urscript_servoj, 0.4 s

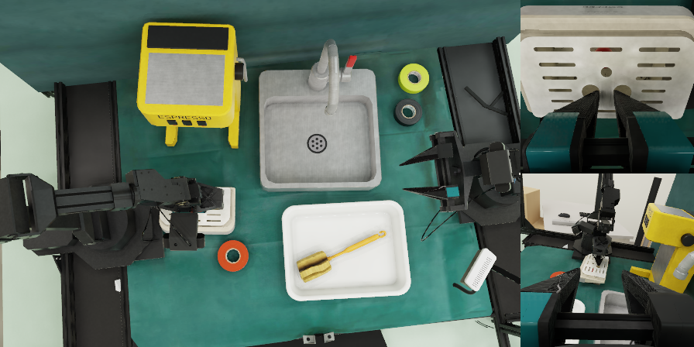R joints -1 -54 69 -5 -15 -1, -1 -181 304, -1 100 2, 99 1 11, 42. L joints 6 -17 54 1 51 103, 29 256 63, 1 -2 -100, 12 99 -2, 13. Camera -130 118 1218, 18 -2 -98, -11 -99 0
servoj([-0.0134, -0.9460, 1.1957, -0.0955, -0.2666, -0.0180]) # right
rq_move(97) # right
servoj([0.1101, -0.2938, 0.9427, 0.0174, 0.8908, 1.7919]) # left
rq_move(206) # left

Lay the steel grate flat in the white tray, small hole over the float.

rq_move(96) # right
servoj([0.0957, -0.2647, 0.9696, 0.0144, 0.8116, 1.7807]) # left
rq_move(255) # left
